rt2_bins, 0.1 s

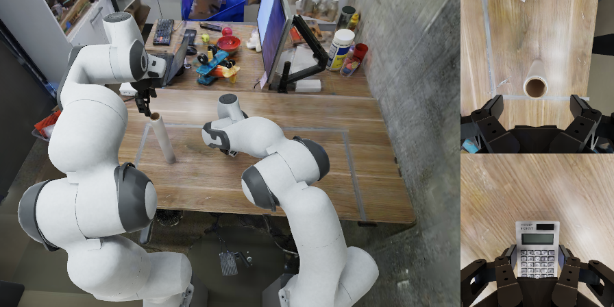R 603 51 56, -1 -2 -100, -85 53 0, 52. L 552 331 393, 1 0 -100, -100 0 -1, 85. Camera -80 8 1090, 53 3 -85, 5 -100 -1

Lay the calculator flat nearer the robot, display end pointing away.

0 124 126 128 128 128 143 221 128 128 128 128 128 128 0
